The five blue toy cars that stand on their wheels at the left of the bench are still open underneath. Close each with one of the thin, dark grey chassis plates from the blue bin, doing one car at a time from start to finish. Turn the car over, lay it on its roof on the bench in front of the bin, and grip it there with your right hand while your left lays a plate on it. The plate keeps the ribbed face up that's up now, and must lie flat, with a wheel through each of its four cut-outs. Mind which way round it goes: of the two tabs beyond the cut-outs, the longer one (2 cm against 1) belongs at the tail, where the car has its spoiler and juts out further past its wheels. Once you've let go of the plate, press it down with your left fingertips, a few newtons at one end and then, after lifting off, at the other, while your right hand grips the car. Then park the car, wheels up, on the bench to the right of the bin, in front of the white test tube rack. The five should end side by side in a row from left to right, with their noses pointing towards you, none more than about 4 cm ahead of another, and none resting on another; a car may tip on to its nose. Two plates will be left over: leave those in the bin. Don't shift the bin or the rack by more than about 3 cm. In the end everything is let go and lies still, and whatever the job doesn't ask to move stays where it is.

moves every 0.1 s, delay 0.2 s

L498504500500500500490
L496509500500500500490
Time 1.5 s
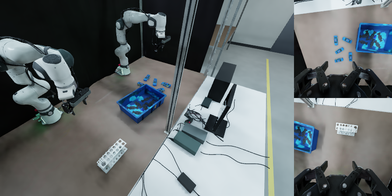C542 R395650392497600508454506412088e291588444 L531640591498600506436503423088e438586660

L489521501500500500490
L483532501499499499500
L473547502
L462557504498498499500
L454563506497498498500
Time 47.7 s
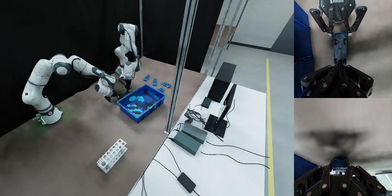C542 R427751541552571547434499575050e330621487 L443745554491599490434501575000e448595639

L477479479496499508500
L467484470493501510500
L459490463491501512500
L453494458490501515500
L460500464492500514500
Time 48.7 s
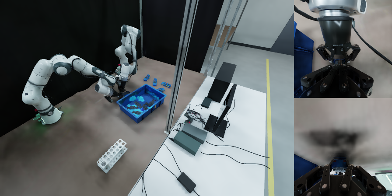C542 R427751541552571547434498575050e330621487 L423741538474594476434500575000e456601635

L502498494
L502496494
L501495494
L501495495
L501496496
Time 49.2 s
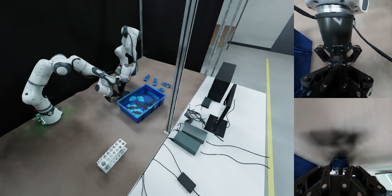C542 R427751541552571547434498575050e330621487 L423743537472593475434500575000e457603633

L501497498
hold
hold
L499499502
L499499502
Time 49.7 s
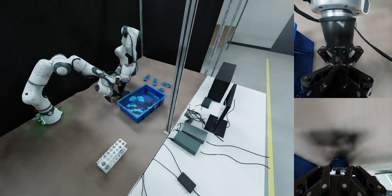C542 R427751541552571547434498575050e330621487 L423742535472592474434501575000e457603633

L499499502
L500499502
L500499502
L501499502
L501499502
L501499501
L502499501
L502499501
L502499501
L502499501
L502499501
L502499501
L502499501
L502499501
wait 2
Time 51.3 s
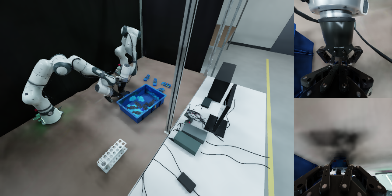C542 R427751541552571547434499575050e330621487 L423742536472593475434500575000e457603633

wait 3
L499502501
L499503501
L499507501
L499510501
L499511500
L499512499
L498510498
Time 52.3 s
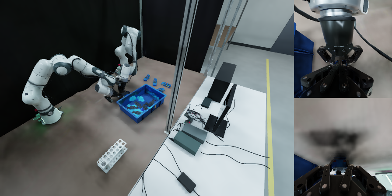C542 R427751541552571547434498575050e330621487 L423742536472593475434500575000e457603633

L497509497
L496508497
L496508496
L496508496
L496507496
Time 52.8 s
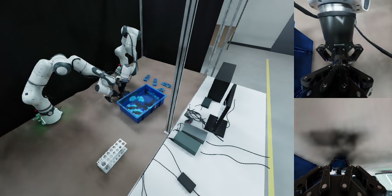C542 R427751541552571547434498575050e330621487 L424743537472593476434500575000e457603633

L497505496
L497504496
L498504497
L499503498
R502499501 L499503498
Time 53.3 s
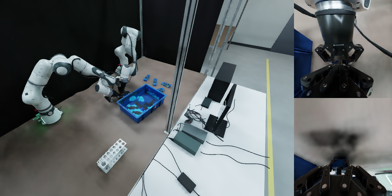C542 R426751541551572547434498575050e330621487 L423744536473593475434501575000e456603631

R502498501 L500502499
R503498501
R503497501
R503497502
R503497502
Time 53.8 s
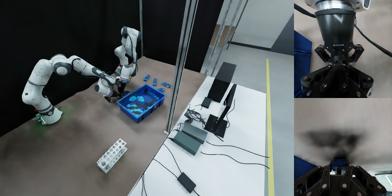C542 R426752540551572547434498575050e330621487 L422745536472593475435501576000e457604631

R503497502
R503497502
R503497502
R503497502
R503497502
R503497502
R503497502 L503496502
R503497501 L504492503
R502496501 L509478506502498501500
R501496500 L513464509503496501500
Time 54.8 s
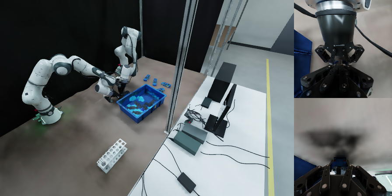C542 R426752540551572547434498575050e330621487 L423745536472593475434501575000e458604632

R496490495 L524443512505489502500
R490484488 L535427516508482501500
R482476477 L552426524513471500500
R473469466 L564435532518463499500
R463474452 L573460538522455499540
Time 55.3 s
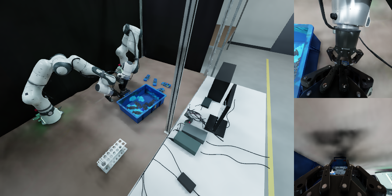C542 R428748542553570548434499575050e329620486 L429730535467591473426493567000e460600641

R454481443 L577481539524450499540
R448489439 L578495537523447500540
R446496438 L576497532521445501540
R448498436500495501490 L575496529518444502540
R451498436500493501490 L574494526517445502540
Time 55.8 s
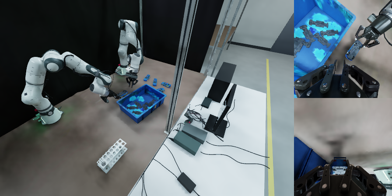C542 R421741529553571546435500576050e324610480 L455718543476595479404480517025e448590654

R457497433498485501490 L575493526517445500527
R462496430497480500490 L574491524516445500515
R469495426497472501490 L572491522515445500500
R473495424496467502490 L571492519513445501500
R477496423495463503490 L570495517511445501500
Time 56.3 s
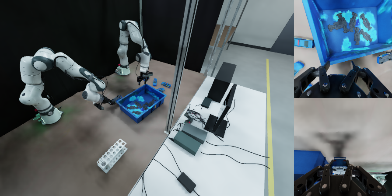C542 R409742503545573552422504563050e318601468 L490718555487598487425482437078e450591653

R479497422494460503490 L571497515510445501500
R482499424493459503490 L570504514509445500500
R486501425492459502490 L571509513508445500500
R491505427492459502490 L563527510506451499500
R494510428492457501490 L557543507505456499500
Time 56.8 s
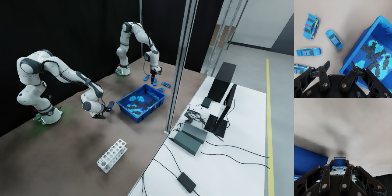C542 R404739474515578561401508515050e318600455 L520719565496600495489494401078e458595652

R499514432492456502490 L542548502504466499500
R504515435491455502490 L532547497502474499500
R512515445491456502490 L519529492500484499500
R517514452491456502490 L511511490499492499500
R520516463492460503490 L505495491499497499500
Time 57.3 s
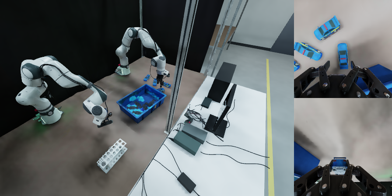C542 R403738448484585551409508459050e325607448 L539736571499600501539501408078e471606646

R520518470493465503490 L503486492
R516524478495473503490 L501484494
R511529484496479503490 L499485495
R504529488497487503490 L498486496
R499526490498492503490 L497487497
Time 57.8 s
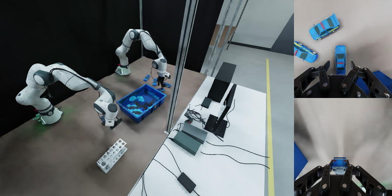C542 R411740437467588533435504424050e335618448 L541740570499600500544500410078e475610644

R496518492498496503490 L497489500
R494511492499497503490 L496491502
R494506493499498502490 L497494503
R494504493499498502490 L497498503
R493504493499499502490 L496501502
